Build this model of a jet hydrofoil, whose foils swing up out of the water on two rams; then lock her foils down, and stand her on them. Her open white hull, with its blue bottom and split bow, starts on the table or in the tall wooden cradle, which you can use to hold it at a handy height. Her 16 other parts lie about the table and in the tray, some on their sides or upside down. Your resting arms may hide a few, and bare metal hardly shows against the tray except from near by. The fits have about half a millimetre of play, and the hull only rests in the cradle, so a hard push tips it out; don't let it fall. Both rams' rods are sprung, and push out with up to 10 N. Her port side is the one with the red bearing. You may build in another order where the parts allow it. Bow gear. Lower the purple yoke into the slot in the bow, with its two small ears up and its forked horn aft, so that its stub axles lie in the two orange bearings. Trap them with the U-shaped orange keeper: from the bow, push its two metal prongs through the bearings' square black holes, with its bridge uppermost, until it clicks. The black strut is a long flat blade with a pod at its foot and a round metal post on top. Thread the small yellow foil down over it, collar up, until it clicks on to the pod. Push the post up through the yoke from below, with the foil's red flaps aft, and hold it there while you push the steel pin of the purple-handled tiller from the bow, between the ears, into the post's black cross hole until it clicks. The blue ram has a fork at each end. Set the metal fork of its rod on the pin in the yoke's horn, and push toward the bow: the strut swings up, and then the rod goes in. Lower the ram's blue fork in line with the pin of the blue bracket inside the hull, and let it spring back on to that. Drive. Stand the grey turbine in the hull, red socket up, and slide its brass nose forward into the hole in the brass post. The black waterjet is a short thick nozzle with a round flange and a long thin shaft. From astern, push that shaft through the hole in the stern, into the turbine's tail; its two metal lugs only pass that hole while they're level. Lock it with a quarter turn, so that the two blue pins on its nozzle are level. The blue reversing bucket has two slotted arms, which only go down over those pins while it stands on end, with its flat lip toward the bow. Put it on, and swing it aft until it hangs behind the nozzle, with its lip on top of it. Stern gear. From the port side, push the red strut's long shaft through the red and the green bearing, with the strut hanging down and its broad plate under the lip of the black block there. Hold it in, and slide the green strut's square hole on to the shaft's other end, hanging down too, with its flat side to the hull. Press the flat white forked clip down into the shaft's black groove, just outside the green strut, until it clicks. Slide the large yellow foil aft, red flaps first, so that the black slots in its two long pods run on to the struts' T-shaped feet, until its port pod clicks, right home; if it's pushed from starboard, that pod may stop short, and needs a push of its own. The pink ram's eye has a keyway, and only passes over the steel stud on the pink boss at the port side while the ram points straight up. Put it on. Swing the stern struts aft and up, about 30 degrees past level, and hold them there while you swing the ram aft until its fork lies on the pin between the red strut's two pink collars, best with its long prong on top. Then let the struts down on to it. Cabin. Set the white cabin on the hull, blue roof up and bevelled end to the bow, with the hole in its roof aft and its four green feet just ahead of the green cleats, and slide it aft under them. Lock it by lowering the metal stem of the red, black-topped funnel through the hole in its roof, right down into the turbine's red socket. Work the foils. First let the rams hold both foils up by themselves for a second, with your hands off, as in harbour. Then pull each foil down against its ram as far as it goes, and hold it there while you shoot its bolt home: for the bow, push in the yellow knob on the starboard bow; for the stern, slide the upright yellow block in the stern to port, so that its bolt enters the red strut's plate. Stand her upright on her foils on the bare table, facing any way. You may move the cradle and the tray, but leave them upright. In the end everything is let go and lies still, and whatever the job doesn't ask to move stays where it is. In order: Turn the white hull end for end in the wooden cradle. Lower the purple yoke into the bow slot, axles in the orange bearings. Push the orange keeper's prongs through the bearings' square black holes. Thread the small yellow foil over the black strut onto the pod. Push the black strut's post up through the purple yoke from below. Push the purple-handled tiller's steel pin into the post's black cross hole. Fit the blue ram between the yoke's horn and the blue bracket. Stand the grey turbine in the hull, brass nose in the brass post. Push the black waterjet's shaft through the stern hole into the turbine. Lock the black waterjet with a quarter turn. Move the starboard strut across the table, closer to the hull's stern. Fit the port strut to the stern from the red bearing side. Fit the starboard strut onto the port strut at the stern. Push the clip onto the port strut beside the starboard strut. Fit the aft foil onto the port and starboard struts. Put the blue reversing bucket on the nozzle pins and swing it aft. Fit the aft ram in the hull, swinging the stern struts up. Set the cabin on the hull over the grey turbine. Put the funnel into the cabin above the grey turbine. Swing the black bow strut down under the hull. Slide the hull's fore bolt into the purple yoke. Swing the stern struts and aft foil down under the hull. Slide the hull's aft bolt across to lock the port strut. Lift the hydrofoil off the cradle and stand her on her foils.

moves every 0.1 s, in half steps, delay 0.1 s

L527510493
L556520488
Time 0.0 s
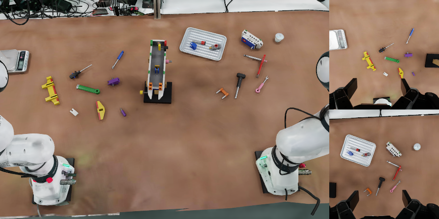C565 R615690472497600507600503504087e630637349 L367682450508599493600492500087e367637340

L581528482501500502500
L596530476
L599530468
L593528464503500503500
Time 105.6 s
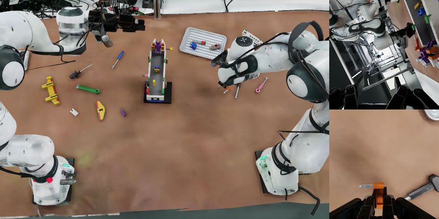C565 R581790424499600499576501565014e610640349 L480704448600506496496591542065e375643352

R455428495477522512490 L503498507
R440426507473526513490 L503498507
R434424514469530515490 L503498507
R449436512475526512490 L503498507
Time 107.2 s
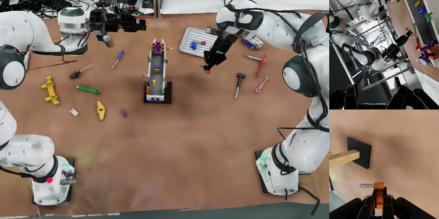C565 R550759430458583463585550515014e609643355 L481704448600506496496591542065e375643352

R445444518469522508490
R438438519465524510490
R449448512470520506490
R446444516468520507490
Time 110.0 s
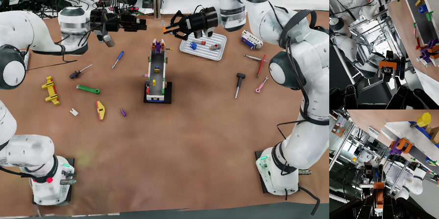C565 R497712447404512476527551418014e604650364 L481704449600506496497591542065e375644353

R475466493482504503490
R477466490484504502490
R477466490484502502490
R478466488486502503490
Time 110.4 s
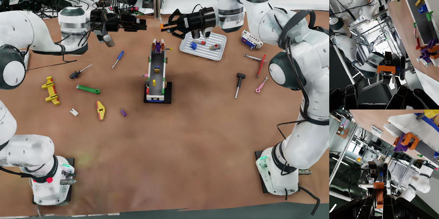C565 R495710448402508480522548415014e603650364 L481704449600506496497591542065e375644353

R478466488486502503490
R481470486487500501490
R485474484489498500490
R489474483491498499490
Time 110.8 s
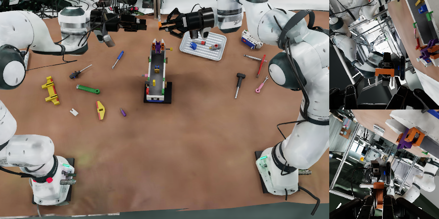C565 R493708449402506482519546413014e603650364 L481704449600506496497591542065e375644353

R489476483491498499490
R489476483491498499490
R490476480491496499490
R490476480491496499490
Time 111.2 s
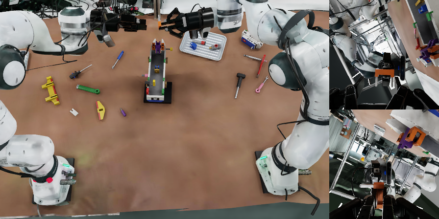C565 R493708449402505483518545413014e603650364 L481704449600506496497591542065e375644353

R490476480491496499490
R490476480491496499490
R490476480493496499490
R491476482493496499490
R492478481493496499490
R494480485495496498490
R494482485495496498490
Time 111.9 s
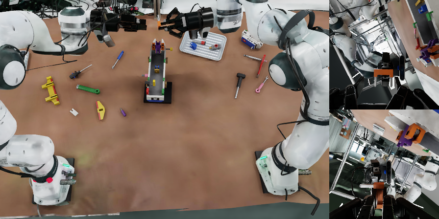C565 R492707449402505482518544412014e603650364 L481704449600506496497591542065e375644353

R494482485
R494482485
R494482485
R494482485
R495484487
R498490490
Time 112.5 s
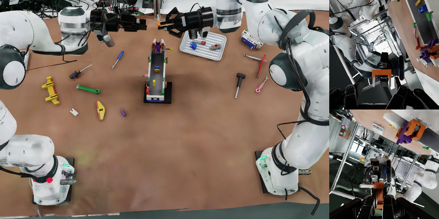C565 R492706448402505482519542411014e603649363 L481704449600506496497591542065e375644353

R502498495
R504504498
R504508498
R504508498
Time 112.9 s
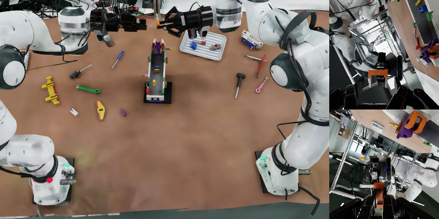C565 R491704447402504481519542411014e603649363 L481704449600506496497591542065e375644353

R504508498
R504508498
R504508498
R504508498
R504506498
R502504499
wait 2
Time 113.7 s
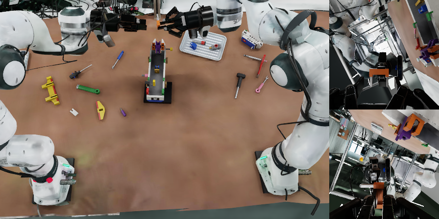C565 R492705447402506481520542411014e603649363 L481704449600506496497591542065e375644353

hold
L516496498
L533494497501502497500
L533494497
L541494500
L542496507
L543496510
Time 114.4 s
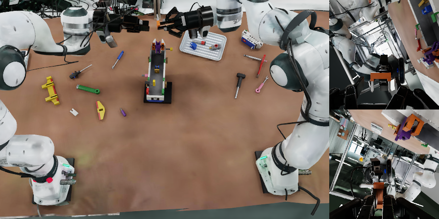C565 R492705447402506481520542411014e603649363 L485704446600506494497590543065e376643352

L534496514
L533496517
L532498519498496494500
L532500519498496494500
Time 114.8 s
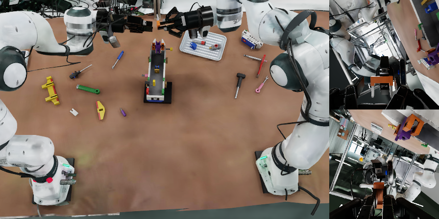C565 R492705447402506481520542411014e603649363 L488703445600507494496590544065e377643352

L530498520497496493500
L532498519497496493500
L532496521497496493500
L531496522497496493500
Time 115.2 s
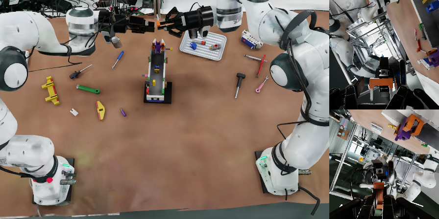C565 R492705447402506481520542411014e603649363 L490704445599508494496590544065e378644353

L526496522497496493500
L522496521497496493500
L517496521497496493500
L517496521497496493500
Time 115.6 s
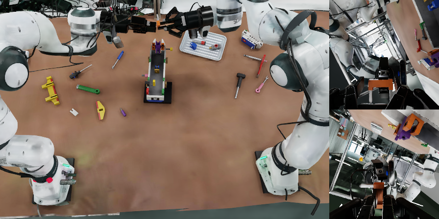C565 R492705447402506480520542411014e603649363 L492704445599508494495590544065e378644353

L517494521497496493500
L517494521497496493500
L517496521497496493500
L517496521497496493500
L516496519497496493500
L516496519497496493500
L516496519497496493500
L516496519497496493500
L516496519497496493500
L516498517498498494500
L512500514
L506500510
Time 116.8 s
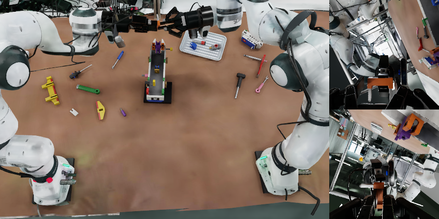C565 R492705447402506480520542411014e603649363 L493704447600506495497590543065e379645354

L500498506
L499496503
L498496501
L498496501
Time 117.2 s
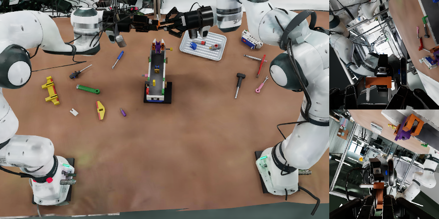C565 R492705447402506480520542411014e603649363 L494704448600505495498591542065e379646356

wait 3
L497498499502500499460
L497500499502500499460
L497500499502500499460
L499500498502500499460
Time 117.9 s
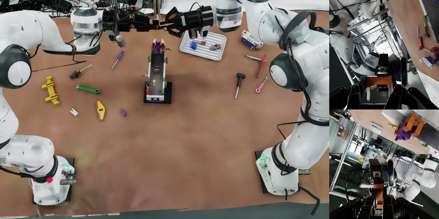C565 R492705447402506480520542411014e603649363 L494703448600505495498591542052e379646356

L499500498502500499460
L499500498502500499460
hold
hold
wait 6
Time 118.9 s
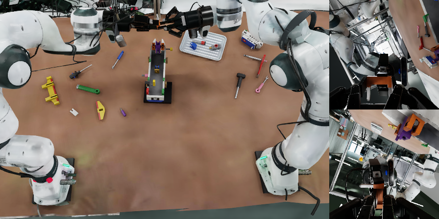C565 R492705447402506480520542411014e603649363 L494703448600505495498590543052e379646356

hold
hold
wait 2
R499500498500500500514
R499500498500500500512
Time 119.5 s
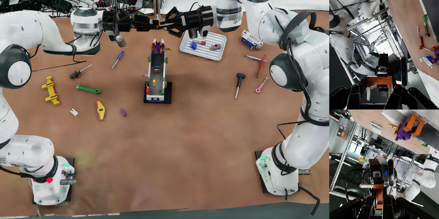C565 R492705447402506480520542411014e603649363 L494703448600505495498590543052e379646356

R499500498500500500512
R499500498500500500505
hold
hold
